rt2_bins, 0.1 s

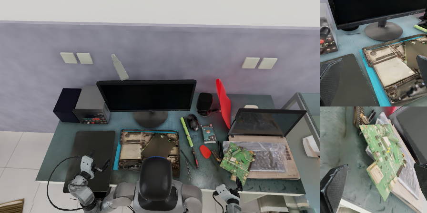R 99 -357 84, 91 -16 -39, 22 -60 77, 76. L 165 286 200, 90 -35 -25, -36 -93 1, 82. Camera -140 -21 1087, 56 3 -83, 5 -100 -1

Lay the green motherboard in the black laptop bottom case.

0 125 125 127 109 124 124 19 128 128 128 128 128 128 0
